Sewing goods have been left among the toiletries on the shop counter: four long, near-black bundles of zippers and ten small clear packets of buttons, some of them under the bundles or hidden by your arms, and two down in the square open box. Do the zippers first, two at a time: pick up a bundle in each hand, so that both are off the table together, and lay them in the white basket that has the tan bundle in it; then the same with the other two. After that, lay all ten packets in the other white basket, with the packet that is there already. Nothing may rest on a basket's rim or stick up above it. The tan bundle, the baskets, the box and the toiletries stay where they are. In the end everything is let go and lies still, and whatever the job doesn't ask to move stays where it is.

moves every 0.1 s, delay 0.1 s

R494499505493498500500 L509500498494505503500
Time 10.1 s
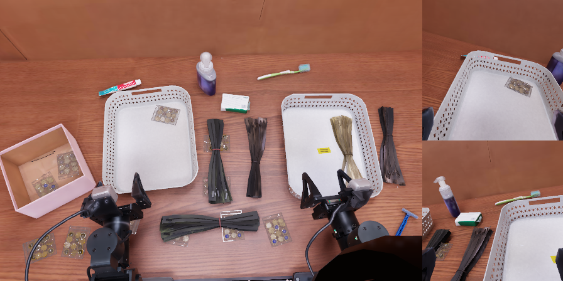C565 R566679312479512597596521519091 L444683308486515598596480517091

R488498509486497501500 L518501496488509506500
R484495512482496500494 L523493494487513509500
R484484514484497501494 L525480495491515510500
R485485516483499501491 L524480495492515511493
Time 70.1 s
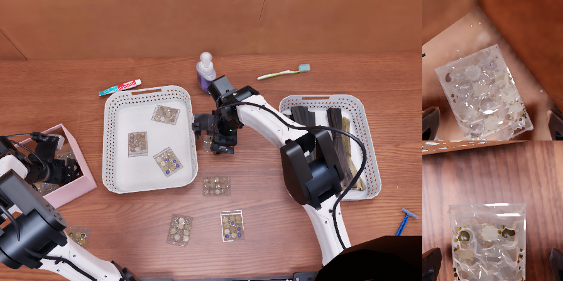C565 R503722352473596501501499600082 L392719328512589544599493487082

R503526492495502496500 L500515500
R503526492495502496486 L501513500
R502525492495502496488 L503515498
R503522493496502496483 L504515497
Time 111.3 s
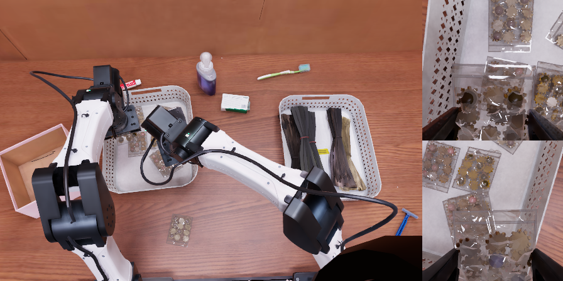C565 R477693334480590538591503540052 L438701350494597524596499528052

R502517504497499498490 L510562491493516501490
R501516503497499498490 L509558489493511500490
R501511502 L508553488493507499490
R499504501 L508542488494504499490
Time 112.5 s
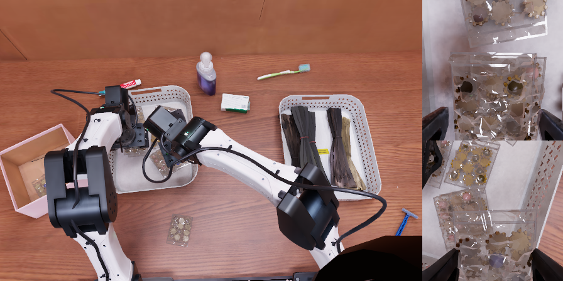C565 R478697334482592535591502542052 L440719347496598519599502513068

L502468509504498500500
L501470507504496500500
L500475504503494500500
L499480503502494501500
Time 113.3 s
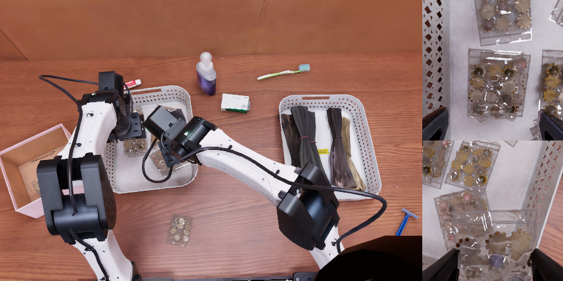C565 R478697335482592535591502542052 L439706348496598519598501518068

L497487502502491501500
L496486503502490501500
L497488503502492501500
L498491504502494502500
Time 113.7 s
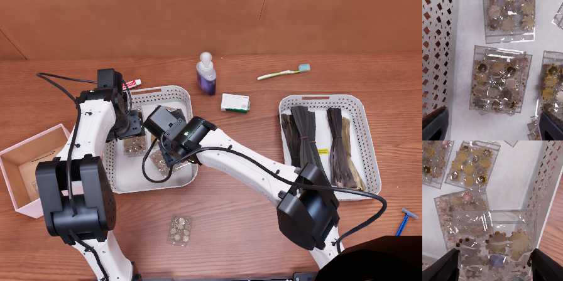C565 R478697335482592535591502542052 L439704348495598518597501524068

L499494503502496502500
L498495502502497502500
L499495502
L499495502
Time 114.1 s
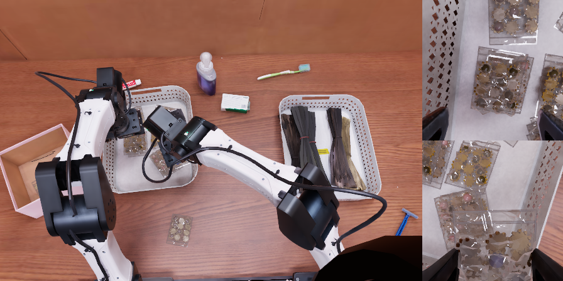C565 R478697335482592535591502542052 L438703348493598518596502527068

L500496502
L500497502
L501499502
L502499502
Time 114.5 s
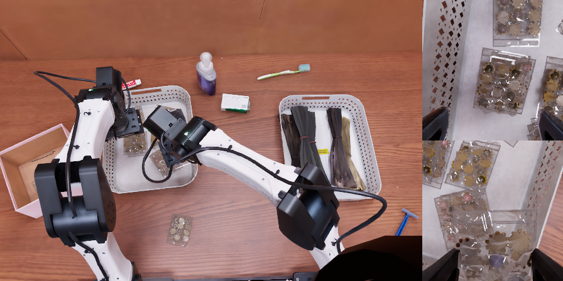C565 R478697335482592535591502542052 L438702348492598519596502529068

L502499502
L501499501
hold
hold
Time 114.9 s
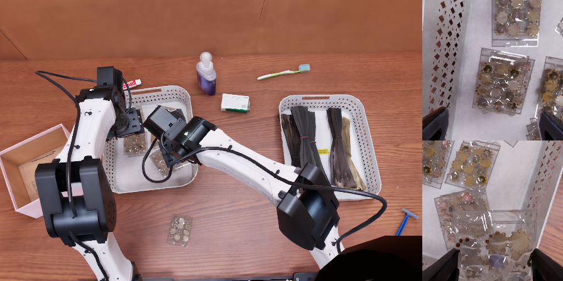C565 R478697335482592535591502542052 L438702348492598519596503529068

hold
L494492497499492500500
L487485494499484500500
R492499511501498501490 L481481491499477500500
R483498522502495501490 L477481489499474501500
R478500530503493501490 L472485486498472502500
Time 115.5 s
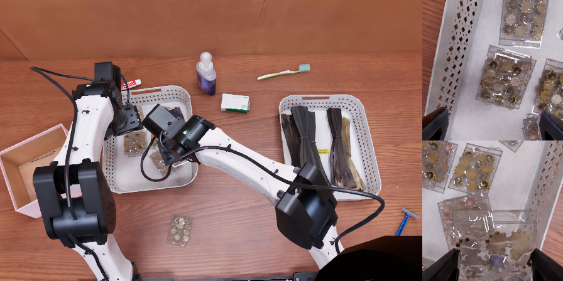C565 R475696337480591536591503542052 L437697347489598517592503540068

R479503530502492500490 L467488485498470502500
R478509528503491500490 L466492484499470503500
R476512527504490501490 L466494483499470503500
R480524520504490500490 L467497482498471503505
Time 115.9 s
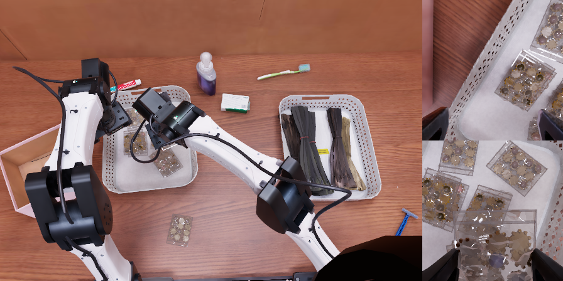C565 R467696349475588541588503547052 L429693344483598512577506563068

R485533516503490499490 L467498482498471503505
R492541508500491498490 L467501482497472504506
R498546503498492496490 L468504482497473504500
R502541498496494496490 L474506485497478503500
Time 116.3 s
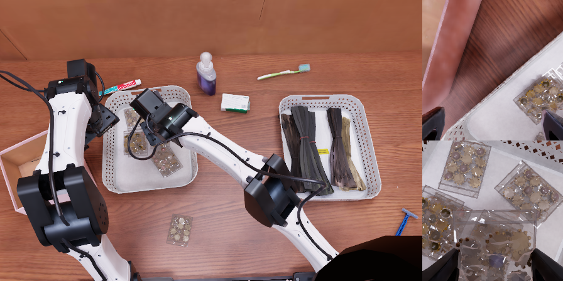C565 R461705356471585544584501554052 L421691339478597506558508581075

R506544493495496495490 L473508484496477503500
R507547491495497496490 L471509482495476503500
R507541491495498496490 L467509480494473504506
R508536490494498496490 L466511479494471504506
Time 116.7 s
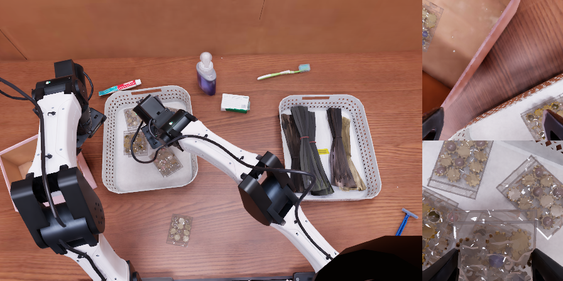C565 R460714357470585544583500556052 L414689336474596501539509592077

R506525491495499497517 L466512479494471504506
R506519492496499497517 L466513479494471504500
R505509493496499498515 L465512478494471504505
R504502494497499498500 L466513478494471505500
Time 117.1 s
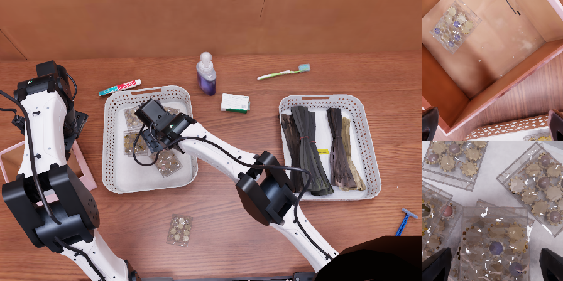C565 R460717357471585543582499557067 L405687331470595493512511599085

R502487493497499499500 L468513479494472505505
R501471492498499500500 L470513480494474505500
R497464495500498503500 L475514483494479504500
R496458488500500504500 L475515483494480504500
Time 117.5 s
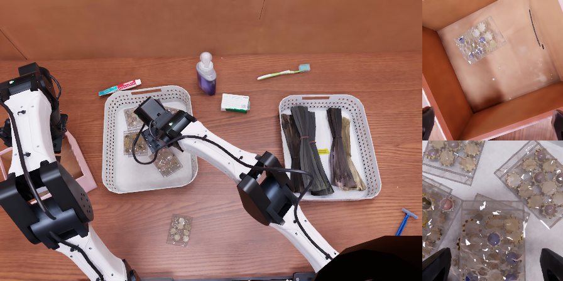C565 R462714356473587542582499557067 L397686327468594484485511598090

R497451480499501504500 L475516482494479503500
R495442479500503505500 L476517482494480503500
R493438473499507507500 L474521480494478504500
R495442464497510506500 L473524479493476505500
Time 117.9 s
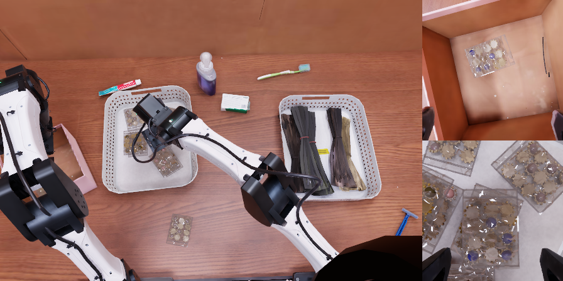C565 R464709352476589539583499555067 L390686323468592479467510594090

R501458457494513503500 L473531477493475505500
R505471457493514502500 L475538477493475505500
R508479456494516502500 L481544479493481503500
R513486453493517501500 L485549480493487501500
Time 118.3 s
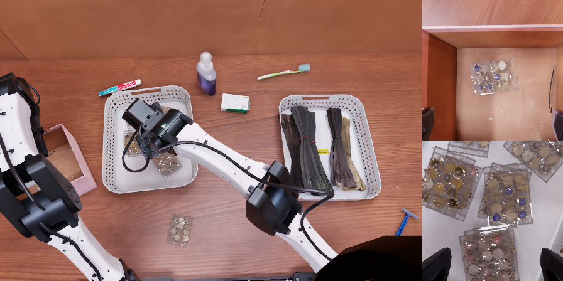C565 R464701341479591535589502546067 L383690320468590471446508584090

R516491450493518499506 L492553482492492499500
R516492450493518499506 L496553483492495498500
R516491451494518499507 L499545484492497497500
R516491451495518499500 L500537483492498497500
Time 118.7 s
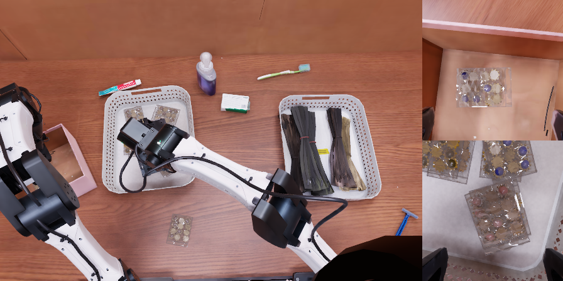C565 R467701327486594531595503532073 L380700320466590471440503580090

R516490452496518499505 L500529483491498497500
R517490452496519499500 L501525483491498496500
R518491452497519499506 L500523483491498496500
R519492453498519499500 L500524484491498496500
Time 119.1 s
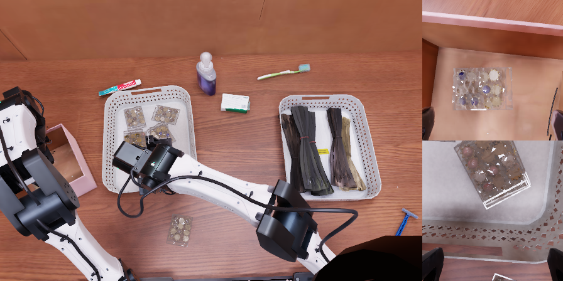C565 R470701313493596527598502517080 L380702320466589471440502580090

R519493453498519498500 L500523484492498496500
R519494454499519498500 L500523484492498496500
R518499456500519498500 L501520486493498497500
R518502459500519498500 L500512491495499498500
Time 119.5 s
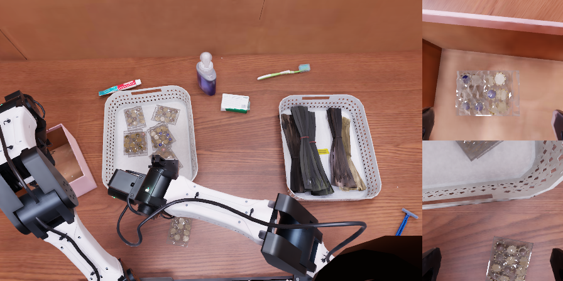C565 R473702299499597525600501502083 L380706317468589467439507579090

R516500471501514498500 L500505496
R515504478501511499500
R513507483501508500500
R513509483501506499500
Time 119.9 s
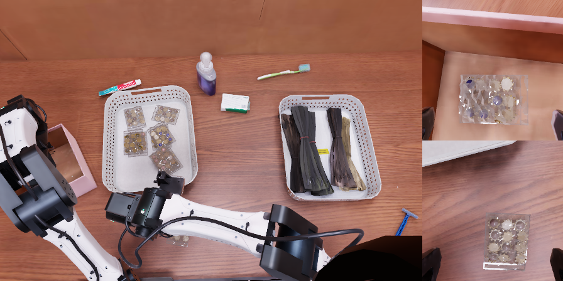C565 R475705291504597525599499489083 L380708316469588465439510578090

R510505485501505500500
R509504489501503500500
R509504492
R509504492
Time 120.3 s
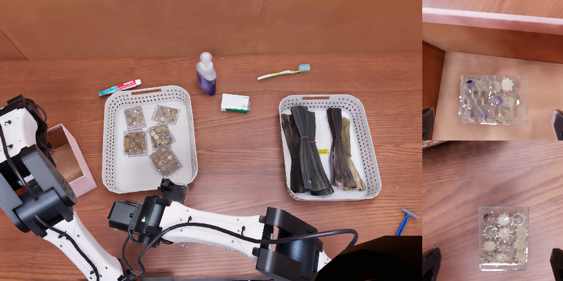C565 R476710288505597524599499486083 L380708316469588465439510578090

R509503492
R509503492
R509504492
R509504492
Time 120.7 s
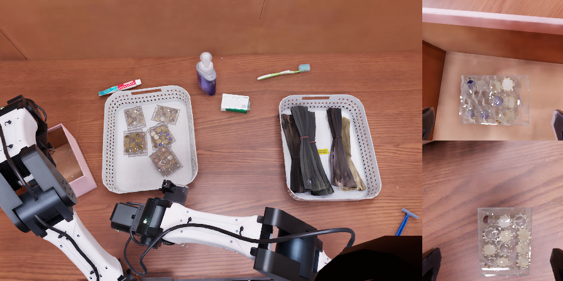C565 R476712288504597524599500485083 L380708316469588465439510578090

R509501492
R509500492
R509499492
R509499492
R509499493
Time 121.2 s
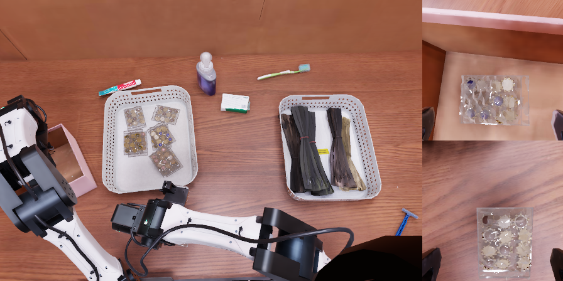C565 R477713288504597524599499485083 L380708316469588465439510578090

R506497495
R503494498
R502494500
R501496500
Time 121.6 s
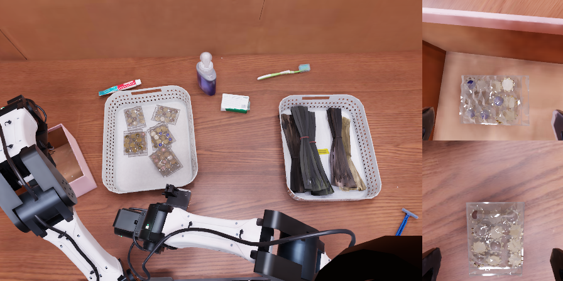C565 R478713286506597525599498485083 L380708316469588465439510578090

hold
hold
hold
R504514499 L504511500501497500500
R506526497499500498500 L507522501501494500500
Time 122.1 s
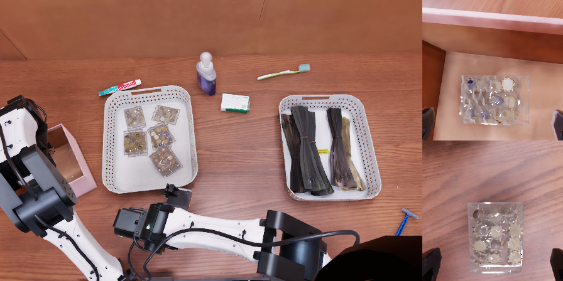C565 R478713286505597525599499485083 L380709315469588464439510578090

R507535497499500497500 L506528501501494500500
R505539498499500496500 L505530504502496500500
R505538498499500496500 L504526504
R507537498498500495500 L504522505
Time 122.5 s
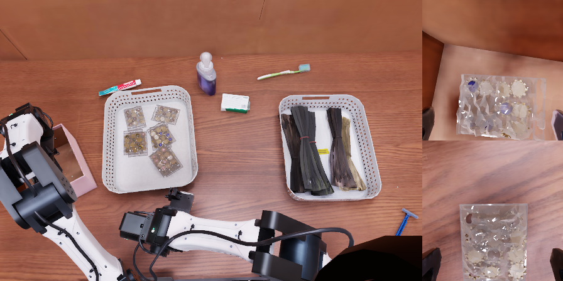C565 R479720286503597526599501485083 L381717314471588462435511575090

R507529498498500495500 L504518505
R505521499499500496500 L504516505
R504518499499500496495 L504512505
R504517499499500496495 L504510505
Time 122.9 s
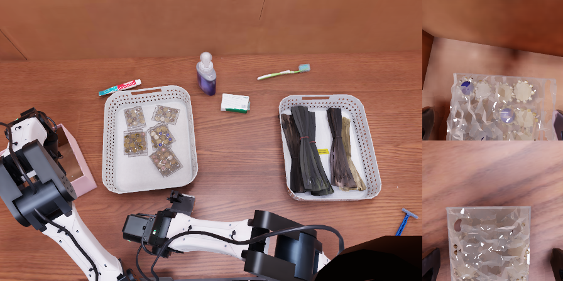C565 R480724286504597526599500485082 L381721314471588462434511575090

R504517499498500496486 L504510505
R504517499499500496488 L504510505
R505517498498500495483 L504510505501500499493
R506517498498500495488 L504510505501500499493
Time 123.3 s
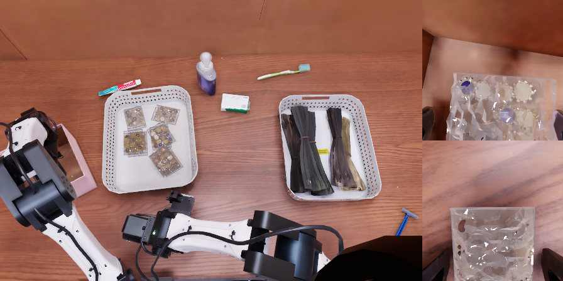C565 R479724286504596527599500485065 L381721314471588462434510574089

R507516498497501495460 L504510504501500499491
R508517497497501495460 L505510502500500498495
R506514497497501496460 L505510500499500498460
R504511498497501497460 L505509499499500497460
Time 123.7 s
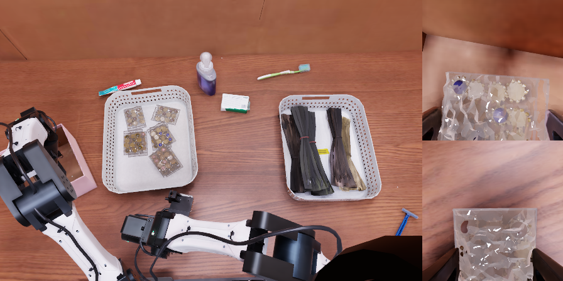C565 R478724286504596527599501485052 L380722315469588464433507574076

R501497498497500499460 L505507499499500497460
R498482499498500500490 L504505500500500497460
R496479500 L504505501500500497460
R492463501499501503490 L500491502501501498490
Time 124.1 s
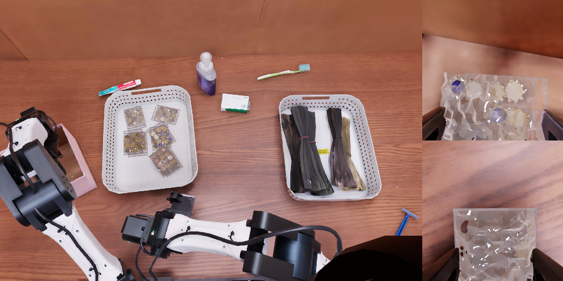C565 R481724286507596527599497485052 L380722315469588464433507574072

R489447501499501506490 L496478504502501499490
R489436501499501507490 L495468505503501499490
R487427502500500509490 L492459508504501501490
R484438503501500511490 L489448509506501503490
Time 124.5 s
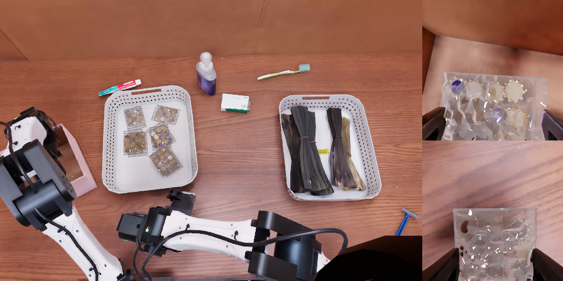C565 R483715285514596525598489485052 L382720314472588461434512574072

R484455503501500512490 L489440508506500504490
R489470502500500509490 L489446509508500505490
R492476501500500507490 L489444509508500506490
R492476501500500507490 L492445506507501505490
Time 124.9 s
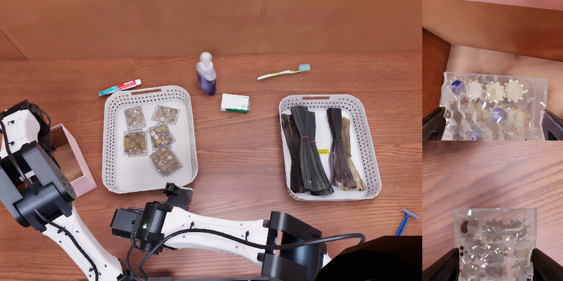C565 R481708286511596525599493485052 L381712314474588459434515574072

R491476501500500508490 L492445506507501505490
R492478501500500507490 L491452507508501506490
R495482501500500506490 L492454506507500506490
R497491501 L493455505507500505490
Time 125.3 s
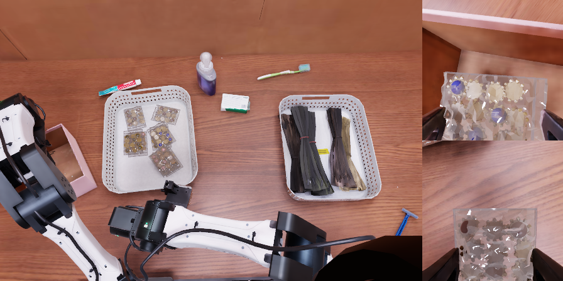C565 R479703286506597526599498485052 L381706314475587459435516574072

L492456506507500506490
R500503500 L492459506507501506490
R501503500 L493460504506501505490
R501503500 L494461504506501505490
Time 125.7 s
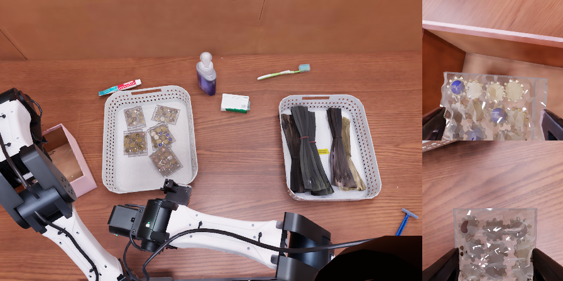C565 R479701285504597525599500485052 L381702314475587458435517574072

R501503500 L493461504506500506490
R501503500 L493464504506500506490
R501503500 L493467504506500506490
R502503500 L494470504506501505490
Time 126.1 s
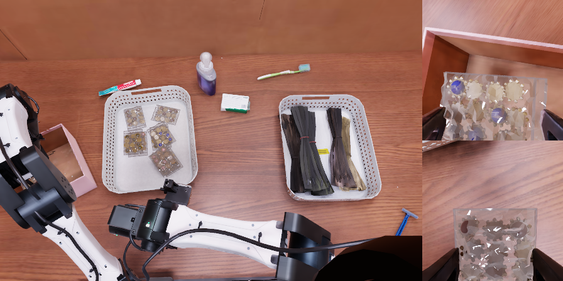C565 R479701285504597525599500485052 L381698315475587458435517574072

R502503500 L494472503506501505490
R502503500 L494472503506501505490
R502502500 L494473503506500505490
R502503500 L494473503506500505490
R501502500 L495475502505500505490
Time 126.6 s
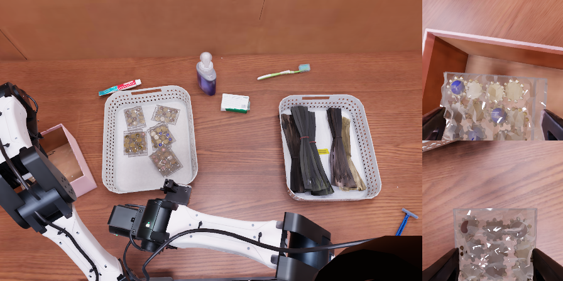C565 R479701285504597525599500485052 L381697315474588459435516574072

R502502500 L496480501504500504490
R502502500 L497488499502500503490
R501502500 L498497498
R501502500 L499501498
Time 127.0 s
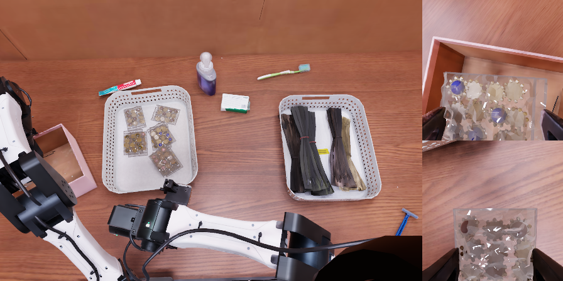C565 R479701285504597525599500485052 L380691316471589464434509575072

R501502500 L499502499
R501502500 L500502499
R501502500 L500502499
R501502500 L500502499
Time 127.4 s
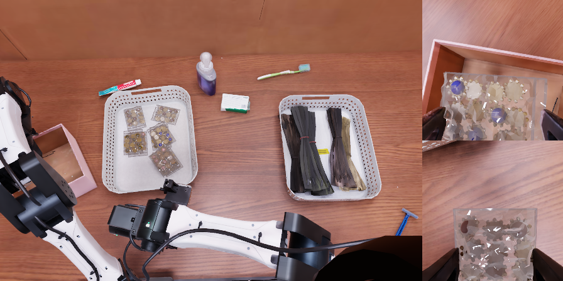C565 R479701285504597525599500485052 L379690316470588463434509575072

R501502500 L500502499
R501502500 L501502500
R501502500 L501502500
L501502500
L501502500
L501502500
L501502500
R497489518500494501490 L504490503500508497490
R494478536499488502490 L507478506500516494490
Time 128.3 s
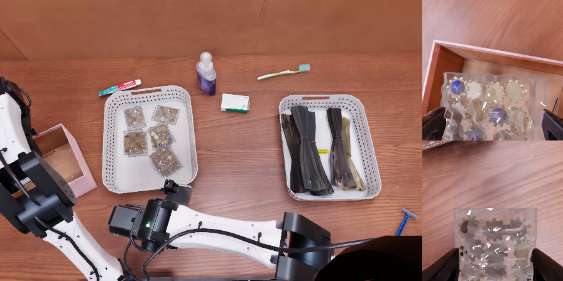C565 R479701286504597525599499486052 L380690315471588463435510575072

R488480548500485504490 L511473512502520494490
R482486551501483505490 L514471519505521495490
R483496542501482503490 L517473520505520496490
R480501540502482504490 L522481523505520496490
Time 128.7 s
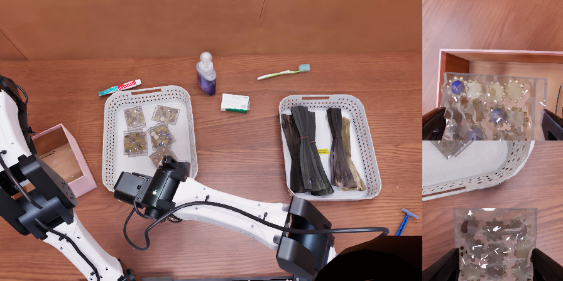C565 R478698300501597525600500496052 L381685316470589465448515584072

R480500542503482505490 L525489524504520496490
R481498543504483506490 L526494523504520496490
R482497545505482506490 L526498521504520496490
R481498545505482505490 L527501520503519495490
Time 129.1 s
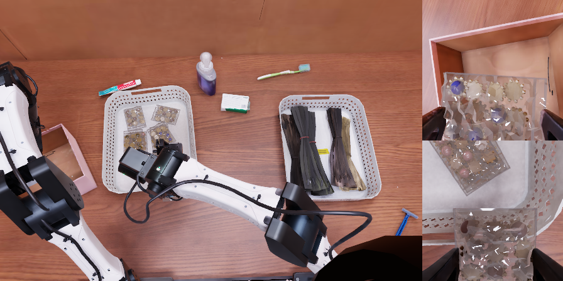C565 R475701313495596527599502511052 L387682322467590473465515593072

R481498544505482505490 L527502519503519495490
R481498545506483505490 L527503520503519496490
R481498545507483505490 L528503520503520496490
R481496545508483505490 L527503519503519496490
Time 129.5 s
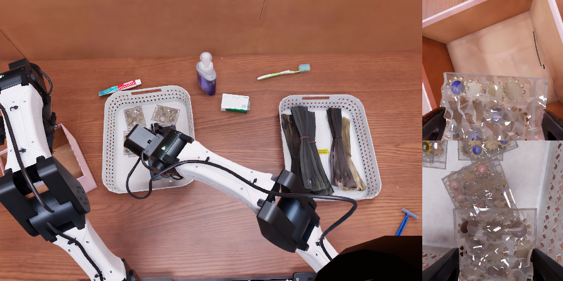C565 R472703327489595530596503526052 L393684327465592481483514597072

R482497545508483504490 L527503519503520496490
R482497546509482504490 L527503519503520496490
R482497545509483504490 L527503518503519496490
R483502543509483503490 L528503519503520496490
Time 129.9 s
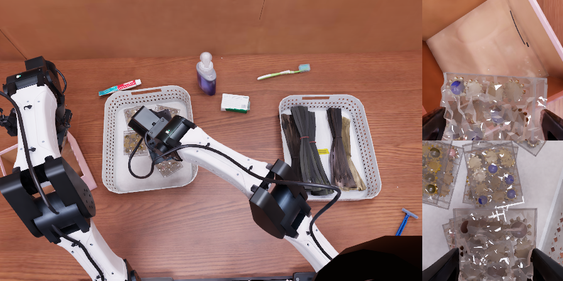C565 R468706341483592534591502541052 L398686333465593489501512599072

R482507542509484503490 L529503519503521496490
R483509538509485503490 L528503518503520497490
R487516526506489503490 L528503518502520497490
R490520516504492502490 L527502518502519497490
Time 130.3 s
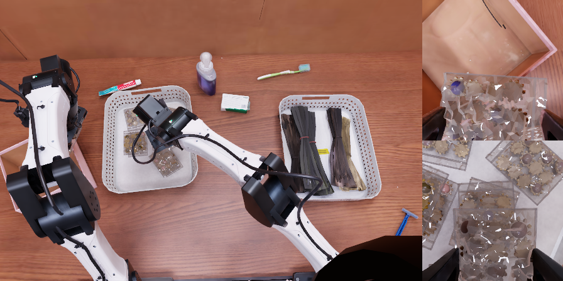C565 R465712353478589539585499553052 L404688338465594497519511598072

R492519508502495502490 L527502518503520497490
R497525501499497500490 L528503518503520497490
R500526499498498500517 L529504517502520497490
R502525498497499499517 L529503518503520497490
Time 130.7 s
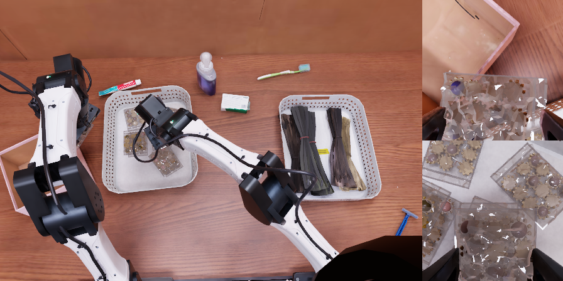C565 R462713356472586542583499556052 L410690343466594504536509593072

R504523496496499498514 L529504519503520497490
R501509500 L529505518502521497490
R499491504 L528506518502521497490
R500480505 L528508517501521497490
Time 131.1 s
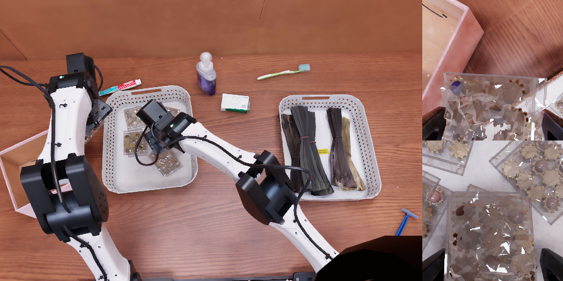C565 R463719355475588540582497557067 L416692348468594512552507585072

R502465504 L527508516501519498490
R503454503502500505500 L526509516500518498490
R503452501502500505500 L523509513500515498490
R509444496503499506500 L523511514500516498490
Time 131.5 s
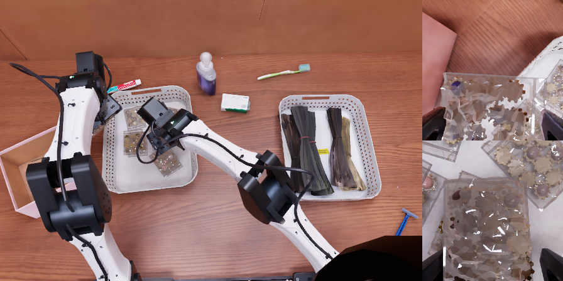C565 R467717354479591537582496557067 L421693353470594518566506575072

R515442491502499506500 L525514516500518498490
R521447486502499506500 L529517516499520498490
R523454484501500506500 L530520516499521498490
R526463481500500505500 L530524516498521498490
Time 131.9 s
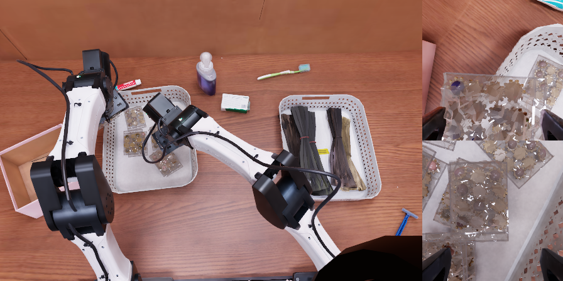C565 R474707349480591536582496557067 L425693358472593526576505565072

R526468480500500505500 L529528514498521498490
R527471480500499505506 L529530513498521498490
R527471479500499505506 L528531511497522499490
R527471479500499505508 L527532510497522499490
